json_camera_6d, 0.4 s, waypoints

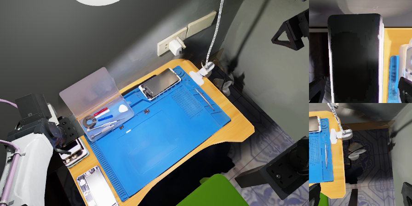R 336 -176 528, -24 0 97, 85 -48 21, 90. L -284 105 667, -18 15 97, 82 -53 23, 82. Camera 707, 0 -43 -90
{"right": {"position": [0.336, -0.176, 0.528], "rotation": [-0.470, -0.875, -0.114, 0.850, -0.484, 0.210], "gripper": 0.090}, "left": {"position": [-0.284, 0.105, 0.667], "rotation": [-0.546, -0.837, 0.031, 0.819, -0.526, 0.229], "gripper": 0.082}}

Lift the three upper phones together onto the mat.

{"right": {"position": [0.336, -0.176, 0.528], "rotation": [-0.470, -0.875, -0.113, 0.850, -0.484, 0.210], "gripper": 0.090}, "left": {"position": [-0.293, 0.095, 0.665], "rotation": [-0.539, -0.842, 0.001, 0.820, -0.524, 0.231], "gripper": 0.082}}
